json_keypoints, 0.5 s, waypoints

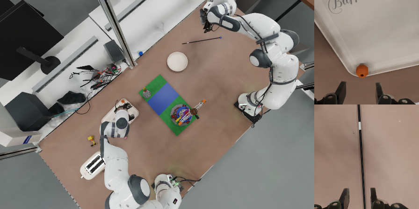R 721 -659 156, -1 0 -100, 83 -56 0, 32. L 719 331 103, 48 -12 -87, 24 97 -1, 42. Camera 409 205 1181, 10 -9 -99, -68 -74 0
{"right": {"points": [722.3, -658.1, 275.6, 699.9, -644.2, 155.7, 742.8, -673.0, 155.5]}, "left": {"points": [662.4, 345.3, 208.0, 726.8, 361.1, 103.3, 712.1, 300.5, 103.7]}}

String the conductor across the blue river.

{"right": {"points": [721.0, -659.0, 274.0, 699.0, -644.0, 154.2, 742.0, -672.9, 153.9]}, "left": {"points": [665.6, 342.3, 205.6, 730.9, 357.8, 101.3, 715.6, 297.3, 101.5]}}
